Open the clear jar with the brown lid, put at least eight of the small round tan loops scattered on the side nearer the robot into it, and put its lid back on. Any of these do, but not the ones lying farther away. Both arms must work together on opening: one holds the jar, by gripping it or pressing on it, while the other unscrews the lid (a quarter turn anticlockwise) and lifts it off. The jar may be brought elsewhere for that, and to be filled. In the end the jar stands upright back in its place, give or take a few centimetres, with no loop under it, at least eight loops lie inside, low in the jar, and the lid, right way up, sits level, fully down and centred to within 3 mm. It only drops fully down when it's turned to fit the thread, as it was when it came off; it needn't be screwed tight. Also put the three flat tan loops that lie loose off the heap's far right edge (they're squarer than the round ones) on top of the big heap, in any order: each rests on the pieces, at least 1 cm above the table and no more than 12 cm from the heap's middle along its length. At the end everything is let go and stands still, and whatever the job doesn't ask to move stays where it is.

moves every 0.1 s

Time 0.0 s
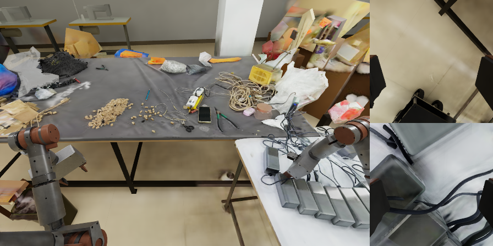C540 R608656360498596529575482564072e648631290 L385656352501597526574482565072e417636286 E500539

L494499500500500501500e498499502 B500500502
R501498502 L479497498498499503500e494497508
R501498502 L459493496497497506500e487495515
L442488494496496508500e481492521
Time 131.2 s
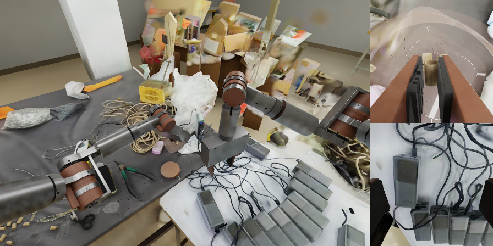C540 R530631342500600500589500545072e602583335 L485664410517591539591500459015e422601323 E500539

L500501500500500500506e496498503
Le496498503
hold
hold
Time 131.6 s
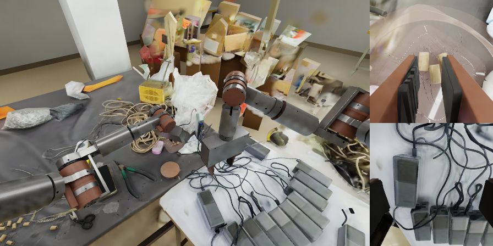C540 R530631342500600500589500545072e602583335 L485665410517591538591500459017e422600323 E500539

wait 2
L499494498
L498489496
L497488495
L497488495
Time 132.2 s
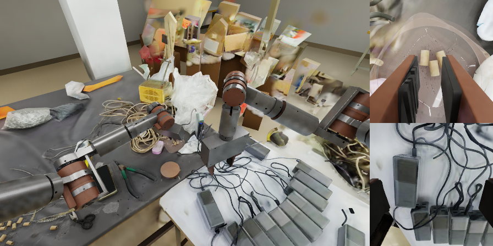C540 R530631342500600500589500545072e602583335 L484659409518590539591500458016e420601324 E500539

L498488495e488498505
L499492497e489496506
L497493498
L497489496
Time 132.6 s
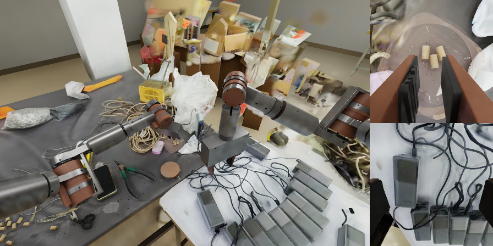C540 R530631342500600500589500545072e602583335 L484656407518591539591500458016e416600325 E500539

L498488495
L498488495
L497488495e490497505
L499492497e491495505
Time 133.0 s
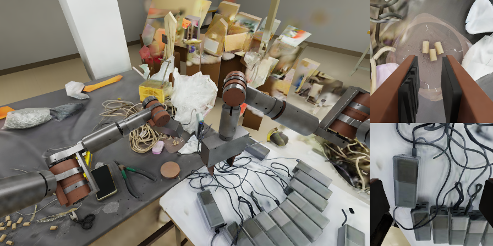C540 R530631342500600500589500545072e602583335 L483651404518591538591500458016e413600326 E500539

L498493497500501500508
L497489495500500500508
L499492497
hold
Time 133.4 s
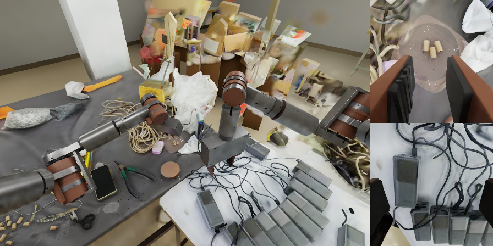C540 R530631342500600500589500545072e602583335 L482648403518591539591500458024e411599327 E500539

hold
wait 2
L499498501e499501500
L495491505501500500500e499501499
L488481510503499500500e499502499
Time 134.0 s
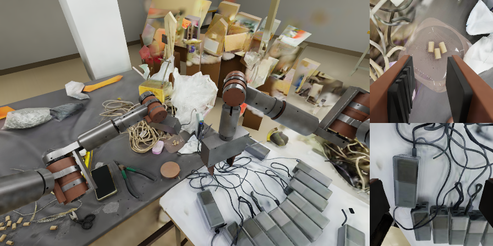C540 R530631342500600500589500545072e602583335 L480645405517590540591501459024e411600327 E500539

L481473513504497500500e499503498
L473467515504496500500e500504497
L464463517504495500500e500505497
L453463516503492499500e501505496
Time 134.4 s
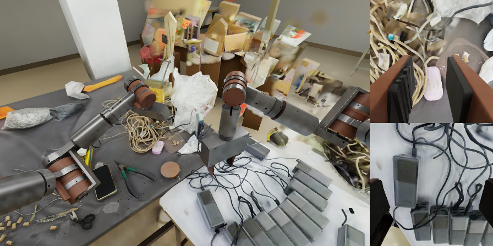C540 R530631342500600500589500545072e602583335 L468632411514588546593504464024e411601326 E500539

L442464513502490499500e501506495
L433468508501488500500e502506495
L425475500499485500500e502507494
L420484490497484499500e503508493
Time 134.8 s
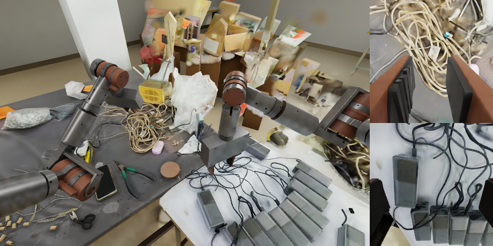C540 R530631342500600500589500545072e602583335 L438618413504587549598505482024e412603324 E500539

L419493481495484498500e504508493
L422501471493483498500e504507493
L427509460490482496500e505507493
L437515454489483495500e506506493
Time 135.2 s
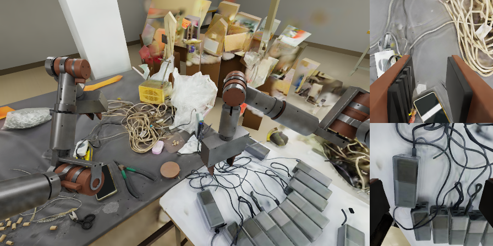C540 R530631342500600500589500545072e602583335 L400618397495593536599501511024e414607320 E500539

L447518450489484494500e505506493
L459519450489486494500e505505494
L469518453489488494500e505503495
L480515461491490494500e504502496
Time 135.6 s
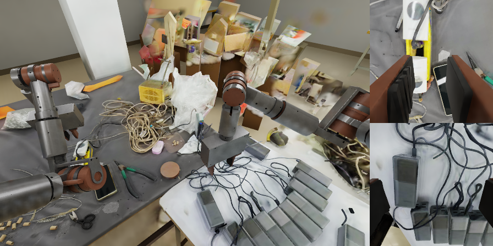C540 R530631342500600500589500545072e602583335 L384626376498598519595496531024e416609318 E500539

L487510471494493495500e503502497
L494506483496496497500e502501498
L498502494e501501499
hold
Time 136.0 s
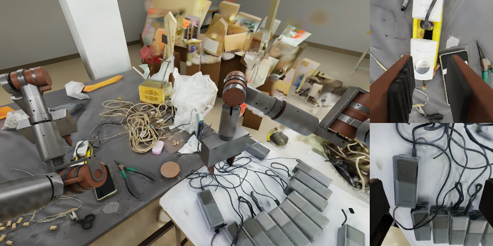C540 R530631342500600500589500545072e602583335 L381628370501599514593494536024e417610317 E500539

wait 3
L498502499e501501499
L490505496501496499500e501502498
L481509491502491498500e501503497
L472514484502488497500e502503496
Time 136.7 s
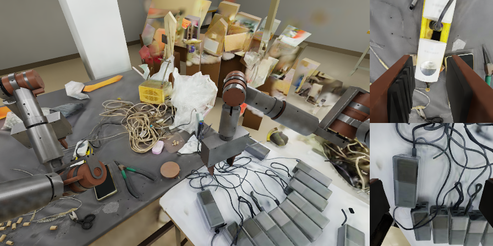C540 R530631342500600500589500545072e602583335 L375631367501599516589491545024e417610316 E500539

L466520476502485496500e503503496
L463525467501482496500e504503495
L462530456499479496500e504503495
L464533446497478497500e505502495
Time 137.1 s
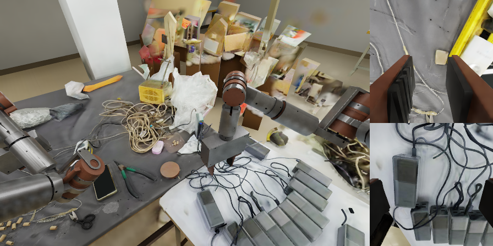C540 R530631342500600500589500545072e602583335 L359643350501599517572487568024e419612314 E500539

L470535436495478497500e506502495
L478535430493479497500e506501495
L486533426492480498500e507501496
L495529428491482498500e507500496
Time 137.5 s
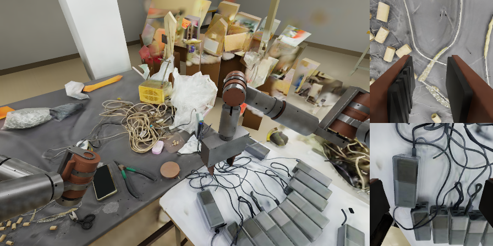C540 R530631342500600500589500545072e602583335 L350657319500600507547494588024e421612312 E500539

L502524433490485497500e506500497
L507518443491488497500e504500498
L508512457494491498500e505499498
L505506475496495499500e503499499
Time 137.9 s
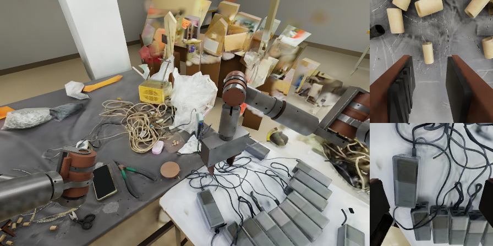C540 R530631342500600500589500545072e602583335 L353664297503600495532503595024e423612312 E500539

L502502491e501500499
hold
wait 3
L499504502e500502498
L497511506e500505496
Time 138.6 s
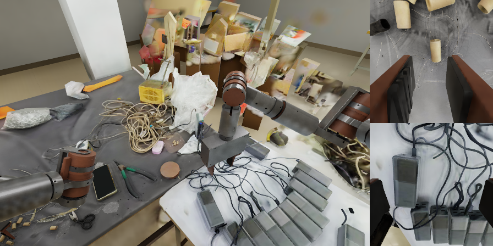C540 R530631342500600500589500545072e602583335 L352666297504600495531504595024e424612311 E500539

L497512506e500505496
L499506502e500503498
hold
hold
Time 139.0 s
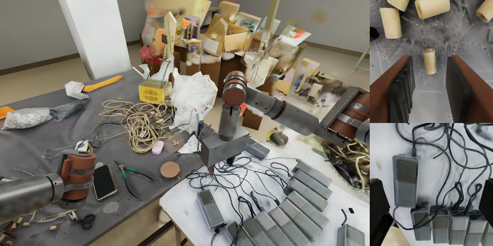C540 R530631342500600500589500545072e602583335 L352668298504600495531504595024e423613310 E500539

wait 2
L500503499
L500505498
L500506499
L500506499e503494504
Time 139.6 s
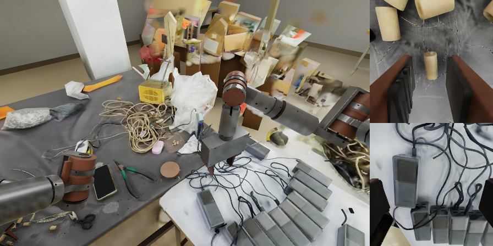C540 R530631342500600500589500545072e602583335 L352670297503600494531504595024e424614310 E500539

L501505499e503491506
L501504501
L500502501501500500476
L500502501501501500476
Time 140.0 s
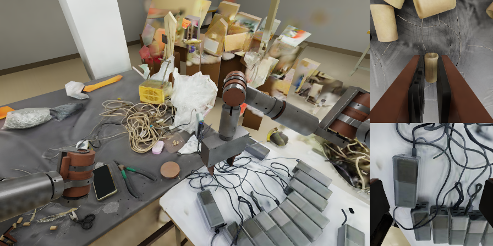C540 R530631342500600500589500545072e602583335 L352671298504600495531503595009e424612311 E500539

L501501500500501500492
L500499500500500500491
L500500499500500500491
L500494499
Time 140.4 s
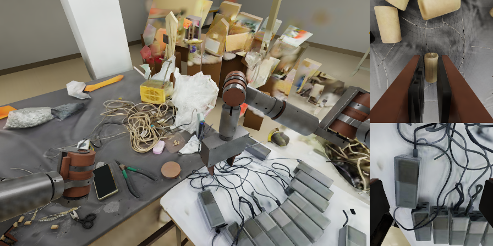C540 R530631342500600500589500545072e602583335 L352671298504600495532503595009e425611311 E500539

L500489500
L499487500e499486511
L500486500e499484512
L501486502
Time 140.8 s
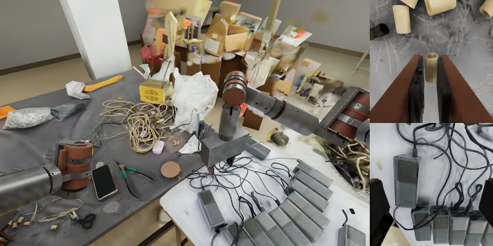C540 R530631342500600500589500545072e602583335 L352665297504600495532504595009e424608314 E500539

L500492501
L499498500
hold
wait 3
L499499505e501500500
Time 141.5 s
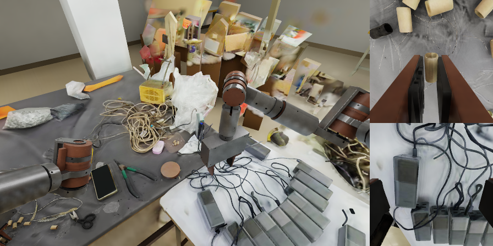C540 R530631342500600500589500545072e602583335 L352664297504600495532504595009e424607315 E500539

L497495518503504501491e501501499
L496489535506508502491e501502498
L497483549507512502491e501502498
L501477559507516503491e501503498
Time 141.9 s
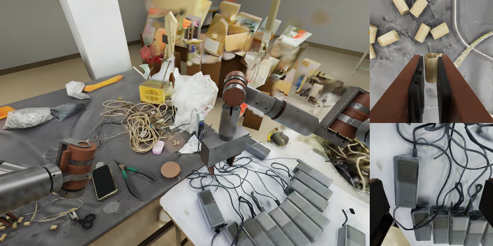C540 R530631342500600500589500545072e602583335 L351658315501600503545497589009e424607315 E500539

L508472566508518503491e502503497
L517469568508520502491e501503498
L527467564506522503491e502502498
L535467559505523503491e504502498
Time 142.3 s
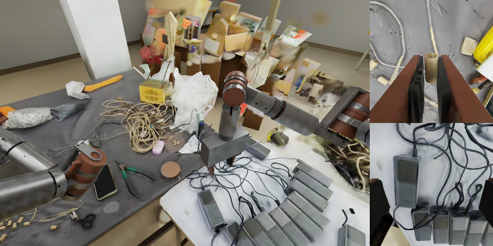C540 R530631342500600500589500545072e602583335 L360644343500599514570490570009e424608314 E500539

L540469550503522503491e503501499
L541471541502520503491e503500499
L541476531501518503491e504500499
L536482521500515503491e504500499
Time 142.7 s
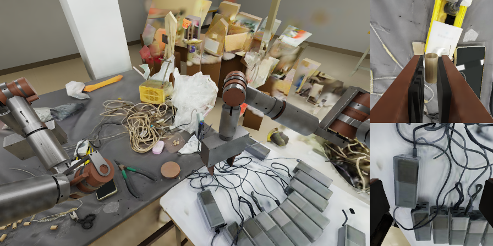C540 R530631342500600500589500545072e602583335 L378633360501599516588492547009e426609314 E500539

L528487514499512502491e502500500
L516492507499507502491e501500500
L505497502e501500500
hold
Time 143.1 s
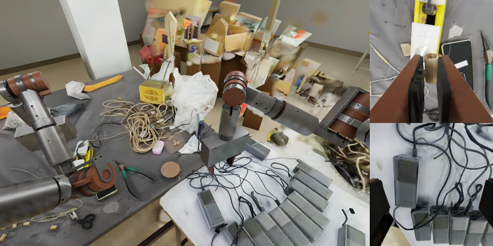C540 R530631342500600500589500545072e602583335 L384630363500599515592494539009e426609314 E500539

hold
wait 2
L502499505501501501491e500500500
L506496517503504502491e499500501
L513491532506508505491e498499502
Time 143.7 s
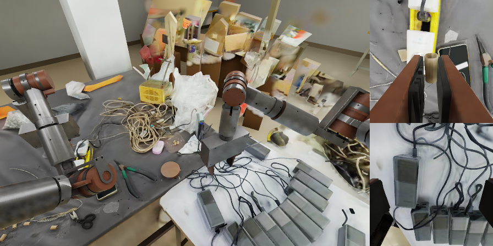C540 R530631342500600500589500545072e602583335 L386629368498598518594495534009e426608314 E500539

L523487545508511507491e499499502
L536485554509514508491e498498503
L550485558511517508491e498498504
L564488557511519508491e498498503
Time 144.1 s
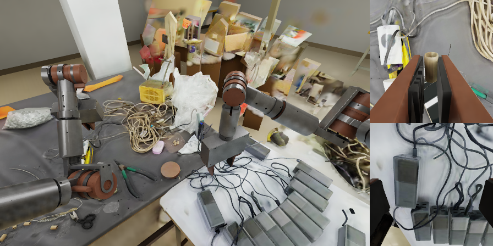C540 R530631342500600500589500545072e602583335 L400623390493594532599502515009e426608315 E500539

L578493550510520507491e499497504
L588500541508520506491e500497504
L593509529506520505491e500496504
L591519516504518504491e501497503
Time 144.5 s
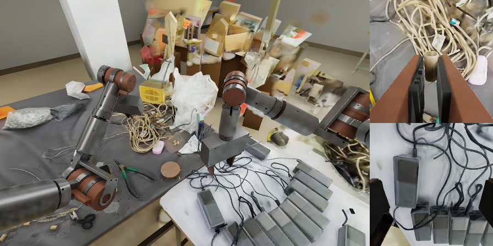C540 R530631342500600500589500545072e602583335 L443624409499589546598510483009e426606317 E500539

L585528504502516503491e501498502
L575534494501514503491e502499502
L563537488499512502491e502499501
L549537485498509502491e502498501
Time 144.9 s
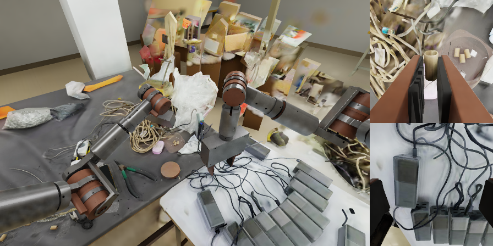C540 R530631342500600500589500545072e602583335 L474639407506588546592513464009e427605318 E500539

L536533486498506502491e502499501
L525525489498505502491e502499500
L513515493e501500500
L504505497e500501500
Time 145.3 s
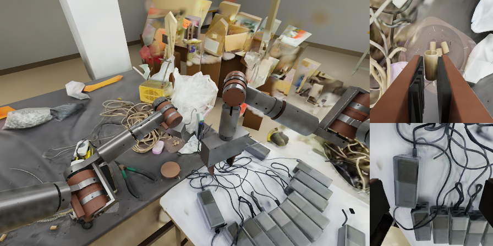C540 R530631342500600500589500545072e602583335 L483648403506590544590514459009e427605318 E500539

hold
hold
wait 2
L500505503
L501511505
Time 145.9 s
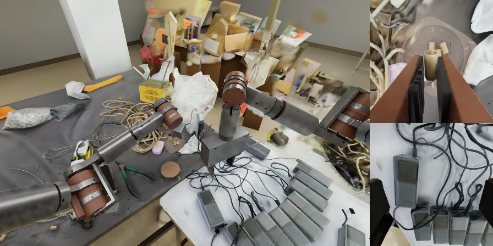C540 R530631342500600500589500545072e602583335 L484650404506590544590514459009e427604318 E500539

L501512506
L500512506e490493509
L500506503e488493511
L498506504
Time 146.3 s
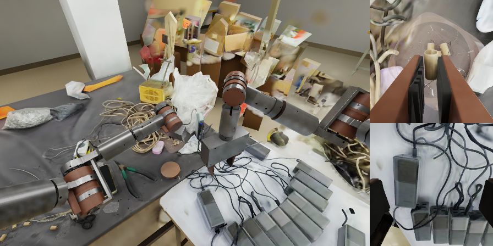C540 R530631342500600500589500545072e602583335 L484655406506590544590514459009e425602321 E500539

L500511506
L501512506
L500511505e497492506
L501512506e496491507
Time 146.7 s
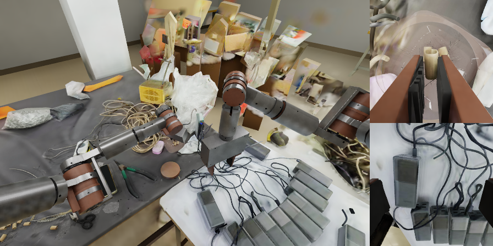C540 R530631342500600500589500545072e602583335 L485660408507590544590513458009e425600322 E500539

L500512507
L500511506
L500510505
L500505502500500500514
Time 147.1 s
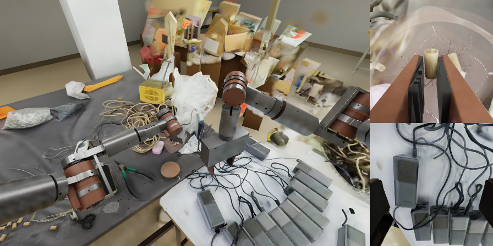C540 R530631342500600500589500545072e602583335 L484665411506590544590514459014e426598322 E500539

L500500500500500500507e497497503
Le497497503
hold
hold
